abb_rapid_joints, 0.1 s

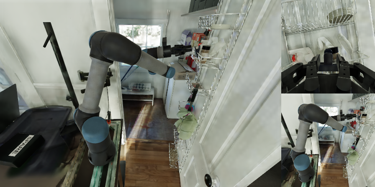R joints -142 -65 93 -227 -143 -6, 534 345 513, 94 -27 20, -24 -96 -17, 36. Camera 186 -380 650, 6 84 -54, 100 -6 2
MoveAbsJ [-141.6,-65.3,93.2,-227.4,-142.7,-5.6], vmax, fine, tool0;
g_MoveTo 35.9;

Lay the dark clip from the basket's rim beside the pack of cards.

MoveAbsJ [-142.9,-64.9,92.3,-226.3,-141.4,-4.8], vmax, fine, tool0;
g_MoveTo 42.2;
